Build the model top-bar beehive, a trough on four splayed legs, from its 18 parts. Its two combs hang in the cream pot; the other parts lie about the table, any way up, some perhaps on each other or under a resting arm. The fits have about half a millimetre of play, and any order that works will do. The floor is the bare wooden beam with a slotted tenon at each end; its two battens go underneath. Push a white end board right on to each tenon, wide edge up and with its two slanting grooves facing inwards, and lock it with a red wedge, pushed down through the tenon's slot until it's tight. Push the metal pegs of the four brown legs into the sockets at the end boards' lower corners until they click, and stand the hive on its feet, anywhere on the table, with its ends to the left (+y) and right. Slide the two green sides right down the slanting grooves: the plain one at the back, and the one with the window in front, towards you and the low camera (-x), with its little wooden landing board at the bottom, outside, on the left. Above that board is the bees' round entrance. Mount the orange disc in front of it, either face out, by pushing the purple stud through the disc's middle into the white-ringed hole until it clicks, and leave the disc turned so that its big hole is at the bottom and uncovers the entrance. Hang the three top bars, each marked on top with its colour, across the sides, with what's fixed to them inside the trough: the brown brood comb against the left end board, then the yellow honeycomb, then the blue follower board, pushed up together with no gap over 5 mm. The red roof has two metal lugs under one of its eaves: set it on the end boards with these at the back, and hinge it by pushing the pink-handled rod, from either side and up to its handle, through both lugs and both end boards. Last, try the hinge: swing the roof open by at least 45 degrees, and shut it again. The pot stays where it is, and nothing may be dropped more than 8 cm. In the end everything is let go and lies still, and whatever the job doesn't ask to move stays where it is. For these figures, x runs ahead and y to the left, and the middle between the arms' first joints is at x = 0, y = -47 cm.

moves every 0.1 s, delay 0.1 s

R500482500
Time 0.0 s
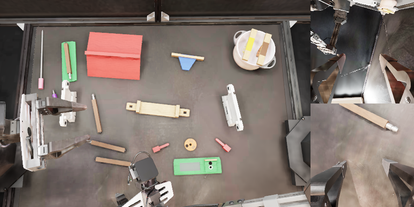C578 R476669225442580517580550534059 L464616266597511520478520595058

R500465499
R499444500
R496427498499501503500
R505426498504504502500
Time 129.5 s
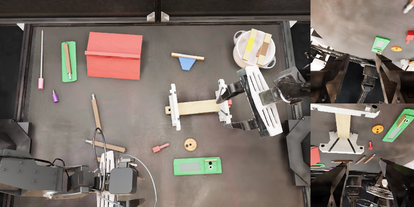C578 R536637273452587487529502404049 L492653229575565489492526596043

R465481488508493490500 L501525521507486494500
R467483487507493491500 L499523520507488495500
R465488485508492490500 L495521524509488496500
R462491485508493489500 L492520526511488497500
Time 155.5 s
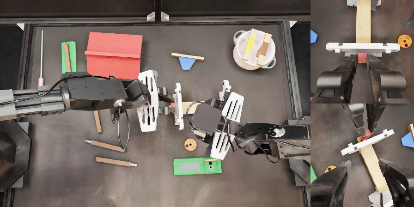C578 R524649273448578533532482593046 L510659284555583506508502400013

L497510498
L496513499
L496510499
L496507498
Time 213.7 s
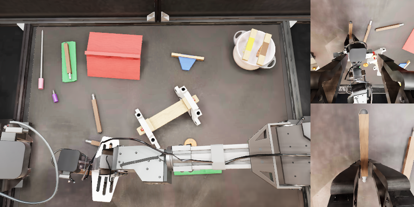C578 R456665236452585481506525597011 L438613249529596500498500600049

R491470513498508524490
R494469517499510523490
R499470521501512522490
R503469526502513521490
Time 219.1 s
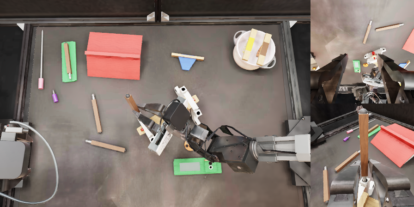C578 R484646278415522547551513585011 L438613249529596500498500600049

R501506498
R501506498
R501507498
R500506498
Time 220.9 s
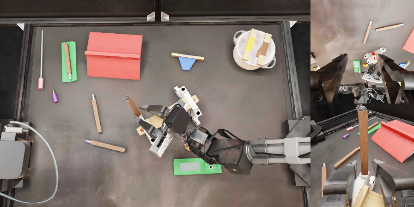C578 R485650277415521548551513585025 L438613249529596500498500600049

hold
hold
hold
hold
hold
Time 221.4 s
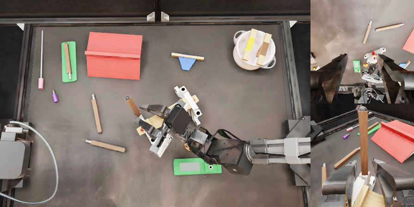C578 R485650277415520548551513585025 L438613249529596500498500600049

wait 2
R512495493
R525491486
R521487486
R500478481497494500500
R483472476493490499500
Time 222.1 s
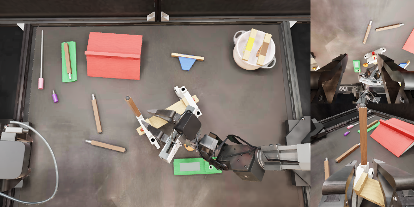C578 R490649272414522546549513586025 L438613249529596500498500600049

R473478470491486497500
R468485467491485497500
R473491474493488498500
R473495473493488497500
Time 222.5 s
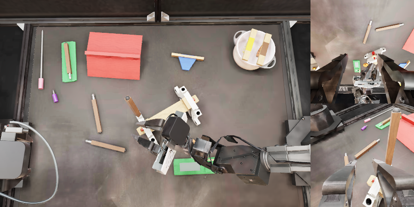C578 R482645262410531529536520591025 L438613249529596500498500600049

R472500471493487494500
R477502476494489495500
R478506476495489493507
R477510473495487490507
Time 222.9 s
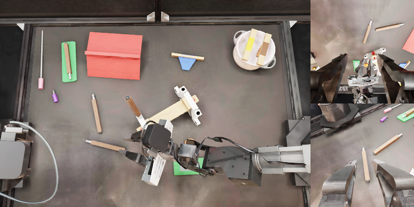C578 R475647253409540514525525594027 L438613249529596500498500600049

R477514473495486486500
R479515477496487484500
R483516484499489483500
R486516491502491482500
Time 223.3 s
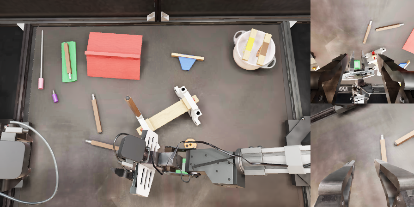C578 R469655242418558496514526596031 L438613249529596500498500600049

R490514501503495482500
R493514507505497481500
R496511516508500481500
R497507520508502484500
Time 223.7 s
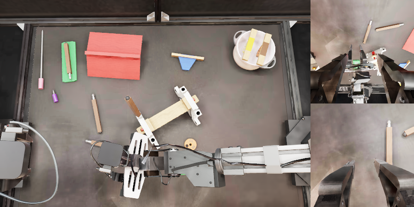C578 R468662242435576496514518597031 L438613249529596500498500600049

R497500517507503490500
R496497517506503493500
R497495517505503495500
R497494515504504496500
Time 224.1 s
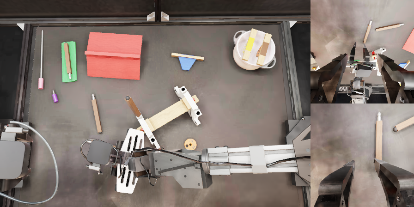C578 R468665247446584503518507598031 L438613249529596500498500600049

R497494513503503497500
R496493513503503497500
R496491514503504498500
R497491514503504498500
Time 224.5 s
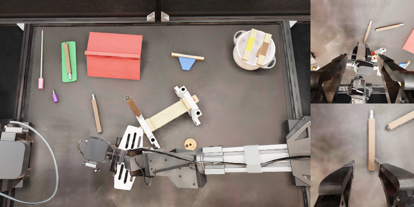C578 R469666250451587508521502598031 L438613249529596500498500600049

R496491512503503499500
R496491508
R496491506
R495490505
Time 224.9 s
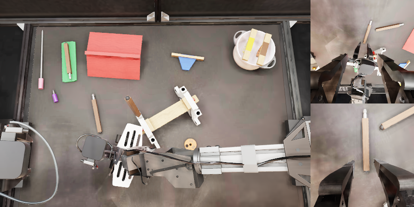C578 R469666252453588511522499598031 L438613249529596500498500600049

R495490504
R496491504
R496492504
R498493503
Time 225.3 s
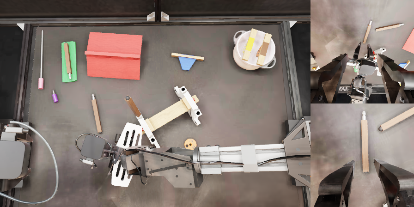C578 R468665252453587512523499597031 L438613249529596500498500600049

R499495502
R499496500
R498496500
R499496499
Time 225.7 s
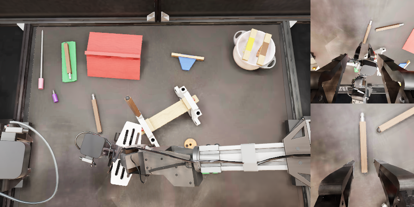C578 R468665253453587512523499597031 L438613249529596500498500600049

R499497500
R500497500
R500497500
R500498499
hold
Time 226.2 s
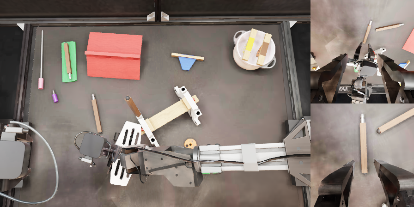C578 R468664253452587512523499597031 L438613249529596500498500600049

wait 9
R497505501
R493511503
R490516504
R491522504
R495521504
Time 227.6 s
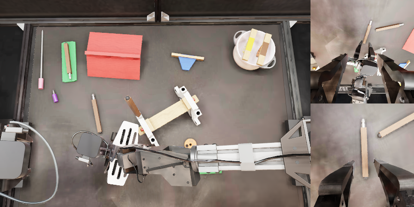C578 R465666253451586512524500597031 L438613249529596500498500600049

R496518503
R496518503
R496518502
R498517502
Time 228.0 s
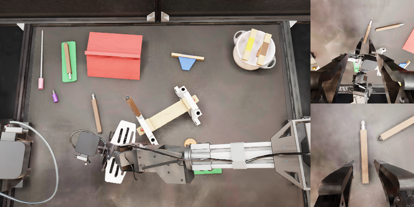C578 R463668254451586512524500597031 L438613249529596500498500600049

R498516502
R497516502
R498515502
R499515502
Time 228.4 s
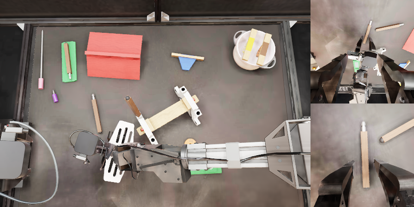C578 R462670254451586512524500597031 L438613249529596500498500600049

R500513502
R500512502
R500510501
R501511501
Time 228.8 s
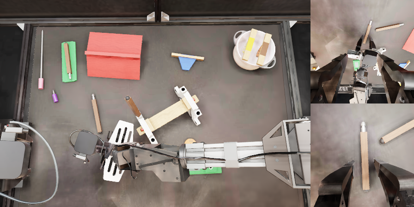C578 R462671254451586512524500597031 L438613249529596500498500600049

R501511501
R502511501
R501508501
R500505501
hold
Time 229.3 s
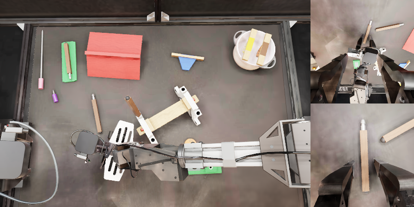C578 R462673254452587512524500597031 L438613249529596500498500600049

hold
hold
hold
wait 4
R500499500500500501469
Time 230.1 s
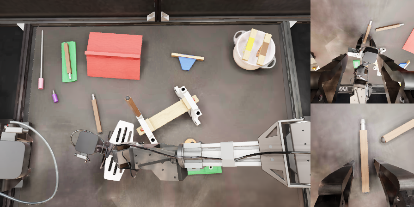C578 R462674254452587512524499597031 L438613249529596500498500600049

R500498500500501501469
R501501500499501500482
R502500499499500500490
R502501500500500499490
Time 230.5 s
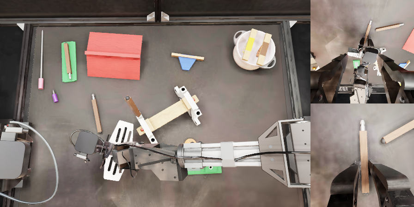C578 R461673254451587512524500597011 L438613249529596500498500600049

R501500500500500500490
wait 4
R502483500499501499490
R503465499
R507453500493506497490
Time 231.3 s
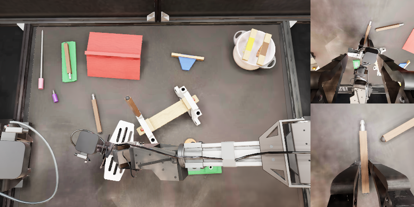C578 R464672254455588512524500597011 L438613249529596500498500600049

R507446499488511497490
R510448500484514496490
R511451501483515496490
R511453501483516496490
